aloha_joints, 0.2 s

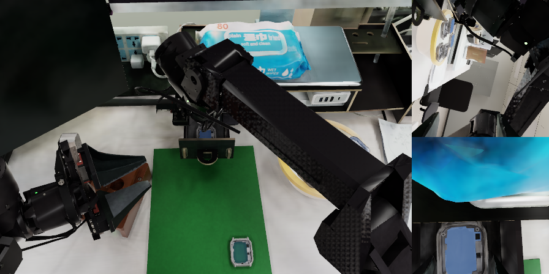R joints 35 152 151 -66 20 35, 512 -5 77, 48 -7 -87, -7 -100 4, 43. L joints -12 82 32 41 54 -92, 321 97 183, 40 -91 -10, 23 -1 97, 48. Camera 72 19 604, 59 -3 -80, -5 -100 0
[-0.203, 1.436, 0.550, 0.717, 0.950, -1.600, 0.54, 0.616, 2.647, 2.637, -1.155, 0.347, 0.613, 0.49]

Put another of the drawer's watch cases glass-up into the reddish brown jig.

[-0.203, 1.436, 0.550, 0.717, 0.950, -1.600, 0.55, 0.616, 2.633, 2.630, -1.143, 0.337, 0.616, 0.48]
